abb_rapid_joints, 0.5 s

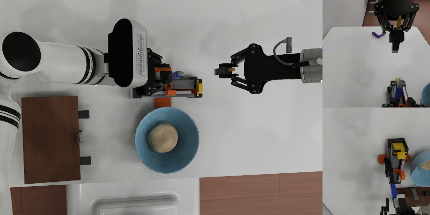R joints 90 85 -58 57 -115 -67 219, 371 -64 220, -2 71 -70, -100 -4 -2, 13. L joints -42 -103 105 38 -100 -71 100, 367 46 152, 2 -77 -64, -100 -2 0, 26. Camera 303 205 854, 0 -22 -98, 1 -98 22
T_ROB_R: MoveAbsJ [89.5,84.9,-57.8,57.2,-114.8,-67.0,218.9], vmax, fine, tool0;
T_ROB_R: g_MoveTo 12.8;
T_ROB_L: MoveAbsJ [-41.8,-102.8,105.4,38.4,-100.2,-70.6,100.5], vmax, fine, tool0;
T_ROB_L: g_MoveTo 26.1;

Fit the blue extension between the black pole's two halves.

T_ROB_R: MoveAbsJ [99.1,87.0,-54.9,64.0,-112.0,-60.9,223.2], vmax, fine, tool0;
T_ROB_R: g_MoveTo 0.0;
T_ROB_L: MoveAbsJ [-35.8,-96.9,113.5,56.5,-89.4,-66.4,83.7], vmax, fine, tool0;
T_ROB_L: g_MoveTo 58.8;
